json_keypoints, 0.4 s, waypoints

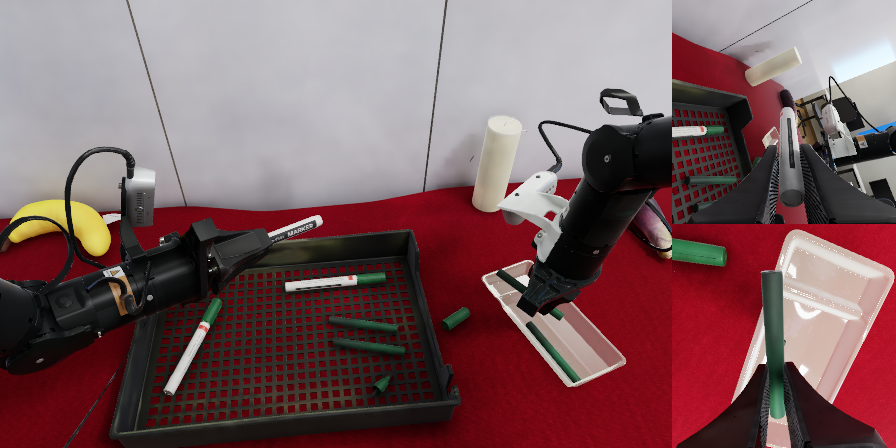R 355 -259 71, 8 7 -99, 64 -77 0, 8. L 384 74 172, 52 -84 -15, -28 -34 90, 13. Camera -16 6 570, 73 -4 -69, -8 -100 -3
{"right": {"points": [345.0, -267.4, 190.7, 345.9, -248.2, 71.4, 363.9, -269.8, 71.4]}, "left": {"points": [321.5, 174.8, 190.0, 379.0, 68.2, 186.3, 388.2, 79.3, 156.9]}}

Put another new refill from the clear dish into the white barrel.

{"right": {"points": [362.2, -221.0, 216.4, 370.6, -199.3, 98.3, 387.8, -209.5, 99.3]}, "left": {"points": [309.2, 156.5, 190.3, 367.2, 51.8, 176.9, 380.6, 62.5, 166.6]}}
